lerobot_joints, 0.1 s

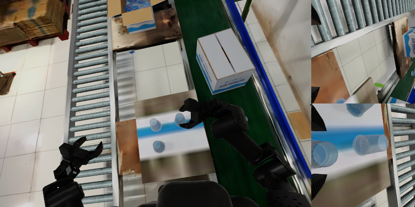R joints -24 -22 30 -120 23 58 82, 421 -14 165, 9 69 -72, 99 -13 -1, 72. L joints 27 27 46 -132 15 52 -54, 368 443 185, 76 -31 -56, -37 -93 1, 94. Camera 160 -2 1032, 38 12 -92, -9 -98 -16
{"right_j1.pos": -24.0, "right_j2.pos": -22.3, "right_j3.pos": 30.4, "right_j4.pos": -119.8, "right_j5.pos": 22.8, "right_j6.pos": 57.6, "right_j7.pos": 81.9, "right_grip.pos": 76, "left_j1.pos": 26.9, "left_j2.pos": 26.8, "left_j3.pos": 46.3, "left_j4.pos": -131.5, "left_j5.pos": 15.0, "left_j6.pos": 51.7, "left_j7.pos": -53.8, "left_grip.pos": 100}

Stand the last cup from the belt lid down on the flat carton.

{"right_j1.pos": -26.2, "right_j2.pos": -25.8, "right_j3.pos": 27.4, "right_j4.pos": -124.7, "right_j5.pos": 22.0, "right_j6.pos": 61.5, "right_j7.pos": 87.1, "right_grip.pos": 76, "left_j1.pos": 26.9, "left_j2.pos": 26.8, "left_j3.pos": 46.3, "left_j4.pos": -131.5, "left_j5.pos": 15.0, "left_j6.pos": 51.7, "left_j7.pos": -53.8, "left_grip.pos": 100}
